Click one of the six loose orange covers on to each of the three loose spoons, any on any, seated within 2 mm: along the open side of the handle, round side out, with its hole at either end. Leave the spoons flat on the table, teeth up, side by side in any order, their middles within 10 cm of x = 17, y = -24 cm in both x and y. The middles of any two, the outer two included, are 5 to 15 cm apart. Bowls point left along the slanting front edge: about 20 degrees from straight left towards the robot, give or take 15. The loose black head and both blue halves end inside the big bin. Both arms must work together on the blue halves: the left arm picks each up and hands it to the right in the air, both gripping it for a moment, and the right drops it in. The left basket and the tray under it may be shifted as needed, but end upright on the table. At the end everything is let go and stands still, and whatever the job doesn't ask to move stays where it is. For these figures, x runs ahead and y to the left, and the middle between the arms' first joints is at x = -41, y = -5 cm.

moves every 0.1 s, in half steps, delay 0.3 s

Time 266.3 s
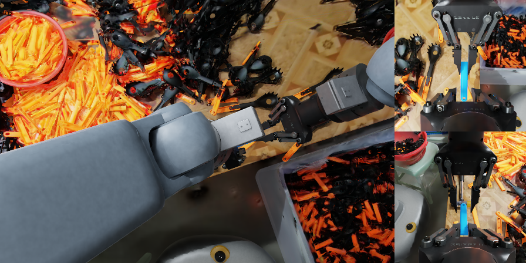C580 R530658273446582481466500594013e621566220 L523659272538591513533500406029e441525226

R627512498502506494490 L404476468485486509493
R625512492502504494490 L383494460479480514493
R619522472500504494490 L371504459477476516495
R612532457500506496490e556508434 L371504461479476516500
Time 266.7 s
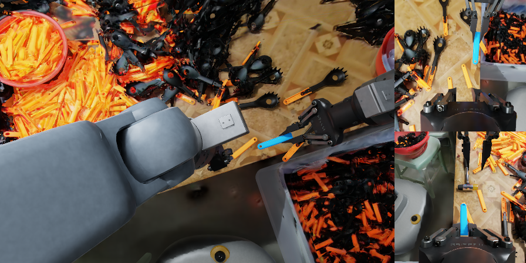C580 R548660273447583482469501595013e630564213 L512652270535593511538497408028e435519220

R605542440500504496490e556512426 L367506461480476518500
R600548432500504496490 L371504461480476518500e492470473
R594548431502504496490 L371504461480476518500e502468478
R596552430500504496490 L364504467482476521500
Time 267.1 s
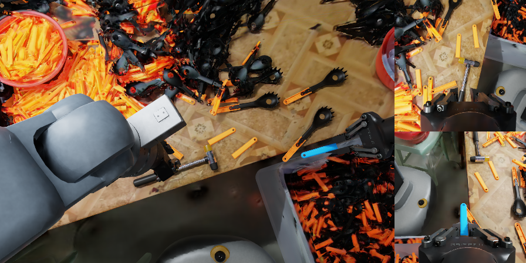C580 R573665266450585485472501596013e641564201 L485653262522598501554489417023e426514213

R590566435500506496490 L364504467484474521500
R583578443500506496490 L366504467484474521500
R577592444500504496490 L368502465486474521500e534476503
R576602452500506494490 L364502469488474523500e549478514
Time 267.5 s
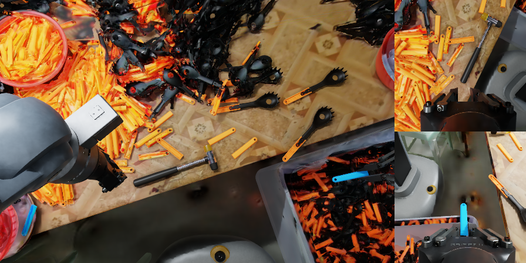C580 R594676253453587488476500597013e649565187 L457654253508599490570487430023e425509209

R576606452498506494490 L366504469488476523500
R576606454500506494490e495544492 L370508469488478523500
R572608458500506494490e490552497 L396526467491482517500e524520530
R566610459500506496490 L418540469495488514500e512530529
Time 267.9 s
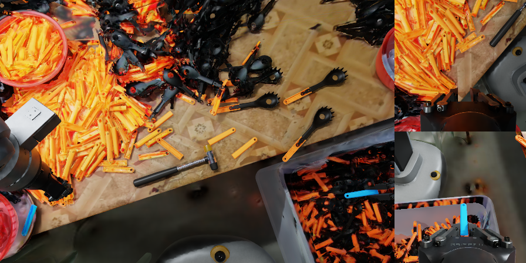C580 R609695242455589490479500598013e651569182 L429655246495598480584493446023e429507209

R546618474 L444556469498496506500
R536626481498504496490 L464564473
R519626492 L478550478
R516622497 L485534487
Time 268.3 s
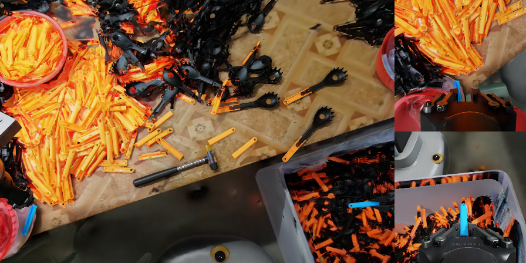C580 R620715235457590493482499598013e649578182 L410660240487596474590500456023e432510213

R516590501 L492516497
R520560504 L498504498
R522526506502502496518
R512508503500500498518
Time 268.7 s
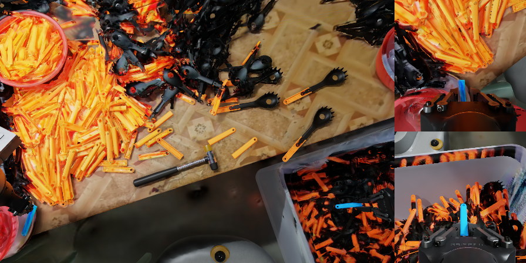C580 R622742232457590492483500598013e635599191 L404670235487596473590500456023e428517216

R506500502500500500515e499508492
R500500504500500500505e501508492
hold
R504500502
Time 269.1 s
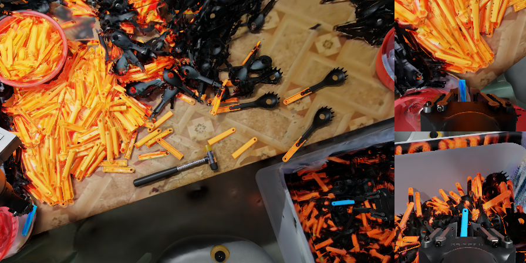C580 R625748232458591492483501598027e629607192 L404671235487596473590500456023e427517216

R504500500
hold
hold
hold
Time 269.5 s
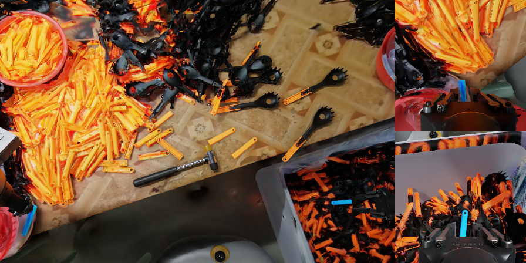C580 R624748233458590492483501599029e628608191 L404671235487596474590500456023e427517216

L496506500
L494510498500498500500
L493522493
L493530493
L495532492
L496528496
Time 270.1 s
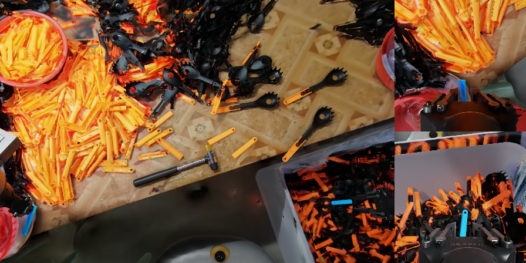C580 R625748233458591492483501599029e628608191 L404671235487596473590500456023e427518216

L498522498
L498516498
L500512500
L500510500
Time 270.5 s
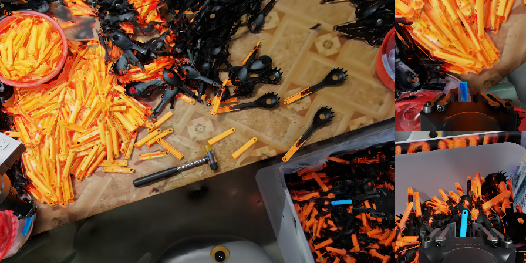C580 R625748233458591492483501599029e628608191 L403677233487595473590500456023e426522218

L500506502500498500477e488506495
L500502502500498500477e488504495
L500500502500500500487
L500500502500500500487
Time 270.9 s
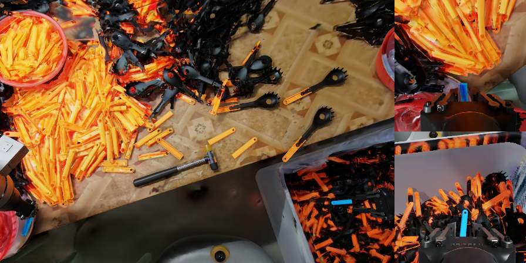C580 R625748233458591492483501599029e628608191 L402680232487595473590500456018e425524218

L500500502500500500487
hold
R494482503500500502500 L501496508
R487464507500500504500 L505492512
R472424518497498510500 L510480527
R456396522497494516500 L513470537
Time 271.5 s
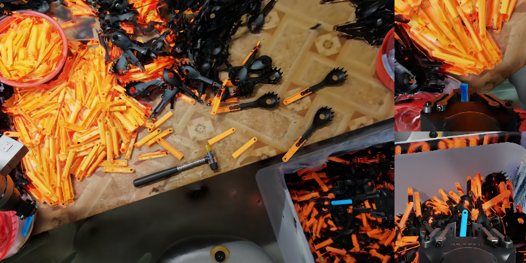C580 R624747233458590492483501599029e630606191 L402680232487595473590500457013e424524218

R445378534499494518500 L518456554
R441376529497496518500 L521448560
R433376535496496520500e531454485 L545444562507506493490
R433380537497494518500e521466488 L564442555509510487490
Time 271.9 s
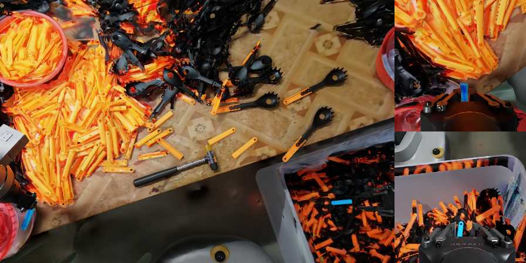C580 R620731235452587489481502598029e638596189 L404675237487595472590499457013e426522218

R428382542497494518500 L595446540510514479490e526450482
R428382542497496518500 L618450532512518473490e522450478
R430384540497496518500 L627452522514520473490
R435384537497494518500 L627454522516522473490
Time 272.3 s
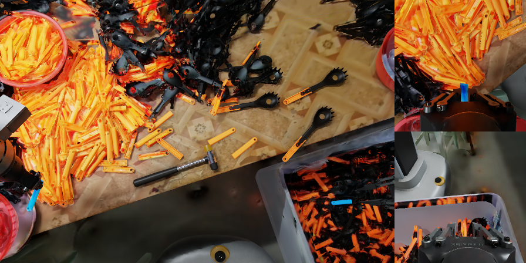C580 R610709240443581484478503597029e644586187 L412665248491597476588497453013e430516217

R430388540499496518500 L633466523516522473490
R428390542499496516500 L635478523516522473490
R416410547497494516500 L635490521518522473490
R401428556497496518500 L635498523518522473490
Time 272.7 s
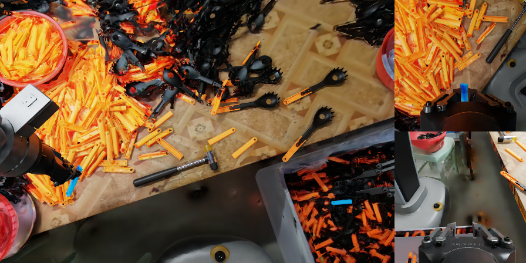C580 R595685248434572479473504596029e645580189 L437655255507599487579487440013e433506211

R393450559497496518500 L635502521518520473490
R394462566497498516500 L635502523520520476490
R388466567497498516500 L635500521522520478490e481536516
R388464567497498518500 L635502521524522478490e480544520
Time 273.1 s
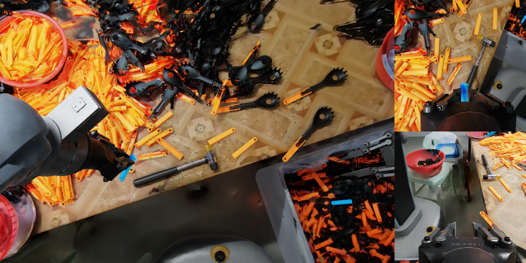C580 R578666258426563475470503595029e642579196 L466652261525597499565482426013e432505210

R395472560497498516500 L637500521524520476490
R400480550497500512500e425506558 L637502521524518478490
R416496523498500506500e455498534 L631502519524518480490
R428512500 L623502518522518482490e509556535
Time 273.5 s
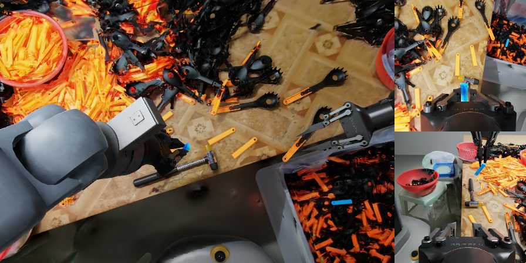C580 R554658270420552471467501594029e628584210 L494652267542590510549487414013e430512214

R451514488 L587502517517512487490e500550526
R463510483 L557500515511506491490
R483508489 L527500508504502496490
R493504493 L510500505
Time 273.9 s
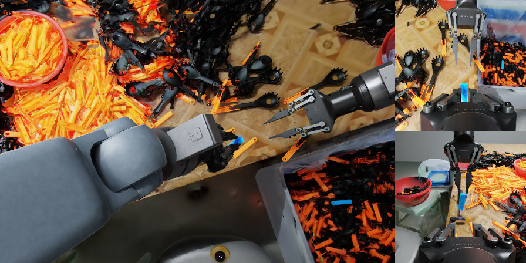C580 R536656277417547471467500594029e617585218 L521652272556580519535497407013e434521221

R498502496 L500500504
hold
hold
hold
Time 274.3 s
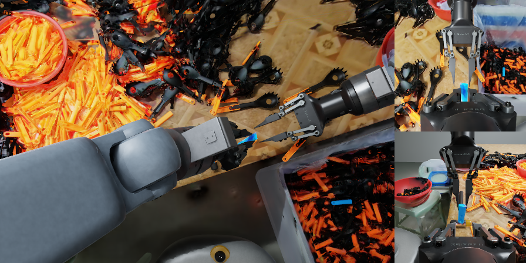C580 R531657275417547470466500594029e616586218 L528652274560577521533500406013e435524223

hold
R494504496
R489506493
R479508486
R473510484
R471512484
R475512488
R481508490e493492507
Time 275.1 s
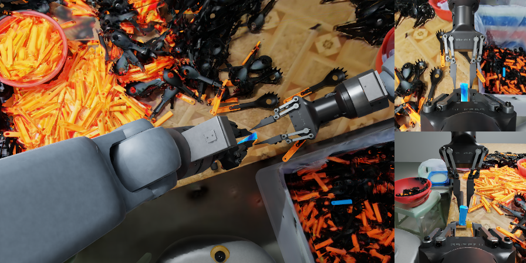C580 R529658274417547470466500594029e617586217 L528652274560577521533500406013e435524223

R487506493e495488508
R492500497502500502471
R494496502502500502471
R498498500500500502481
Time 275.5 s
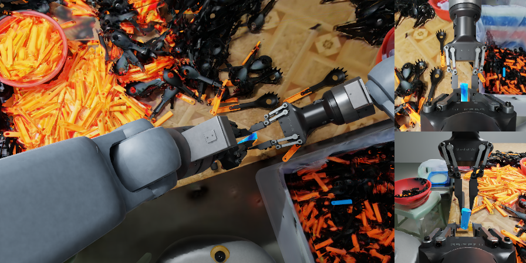C580 R524661271417547470466501594029e616586218 L528652274560577521533500406013e435524223

R500498500500500500488
R500498500500500500488
R498498500500498500488
hold
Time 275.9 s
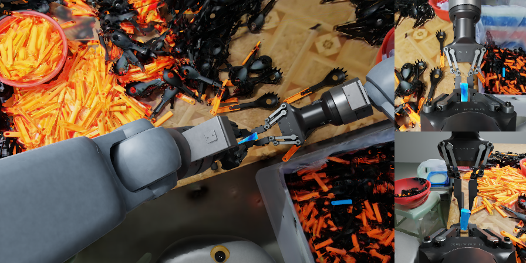C580 R523661271417547471467500594013e616586218 L529652274560577521533500406013e435524223

hold
hold
hold
L500500502500500500517
L500500502500500500517
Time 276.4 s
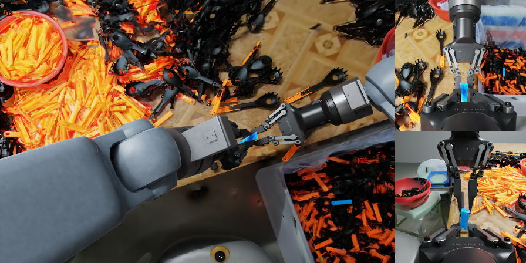C580 R523661271417547470466500594013e616586218 L529652274560577521533500406013e435524223

L500500502500500500515
L500500498500500500505
R520498502500502496490 L493490493
R540498503501502492490 L485482491
R584500505503502482490 L459470485
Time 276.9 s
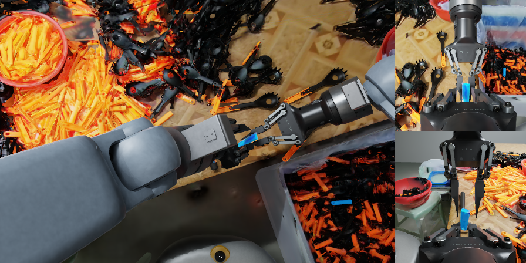C580 R523661271417547470466500594013e616586218 L528652274560577522533500406028e435524223

R612498505506502474490e554442482 L435466481
R630494507506504470490e558434475 L405476484498502502500
R632496503507504468490 L389486485e415498441
R626508486507504468490 L376492490500500504500e409508434
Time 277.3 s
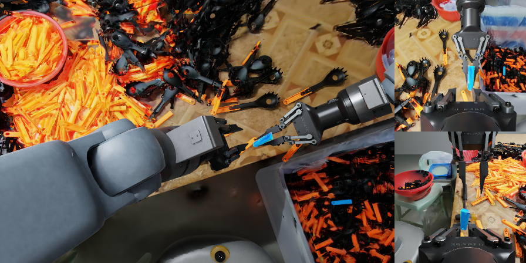C580 R535661271421555471467502594013e621581216 L521648273560577522534501406029e429521219

R619518472506504470490 L374496490498498504500
R609534447506502470490 L376494490
R604544434506504470490 L372496495500500504500
R597546424506504472490 L372494497e437518433
